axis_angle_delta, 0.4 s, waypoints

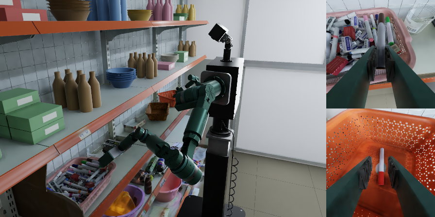R 511 -764 79, 73 -16 -67, -20 -98 1, 28. L 414 570 130, 70 -7 -71, -11 -99 -1, 14. Camera -225 1396 779, 35 -87 -34, -93 -37 0

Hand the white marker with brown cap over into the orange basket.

right position: -4.9 3.1 5.1; rotation: -0.07 -0.65 0.75 10.2; gripper: 2.8
left position: 1.4 -8.2 0.7; rotation: 0.21 -0.15 -0.97 20.1; gripper: 0.0
